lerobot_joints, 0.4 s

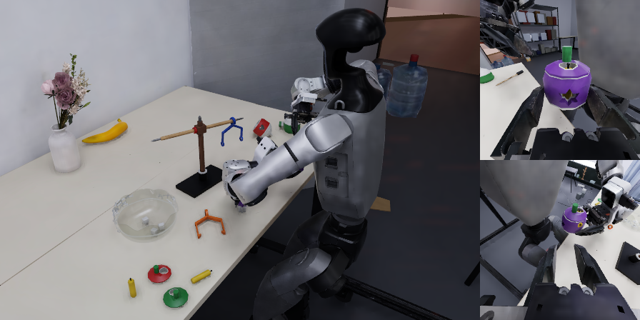R joints -49 -82 68 -3 50 -37 78, 158 -111 142, -40 78 -48, 84 52 15, 27. L joints -49 45 -78 12 -54 -33 -72, 135 -9 105, -58 -81 -10, -81 59 -4, 60. Camera -264 889 718, 46 -72 -52, -84 -54 0
{"right_j1.pos": -49.4, "right_j2.pos": -82.0, "right_j3.pos": 67.7, "right_j4.pos": -3.3, "right_j5.pos": 50.2, "right_j6.pos": -36.7, "right_j7.pos": 77.7, "right_grip.pos": 31, "left_j1.pos": -49.1, "left_j2.pos": 45.1, "left_j3.pos": -78.0, "left_j4.pos": 12.1, "left_j5.pos": -54.4, "left_j6.pos": -32.8, "left_j7.pos": -72.2, "left_grip.pos": 70}

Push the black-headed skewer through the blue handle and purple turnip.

{"right_j1.pos": -32.2, "right_j2.pos": -84.5, "right_j3.pos": 69.1, "right_j4.pos": 14.3, "right_j5.pos": 62.6, "right_j6.pos": -56.6, "right_j7.pos": 76.9, "right_grip.pos": 31, "left_j1.pos": -49.1, "left_j2.pos": 45.1, "left_j3.pos": -78.0, "left_j4.pos": 12.1, "left_j5.pos": -54.4, "left_j6.pos": -32.8, "left_j7.pos": -72.2, "left_grip.pos": 53}
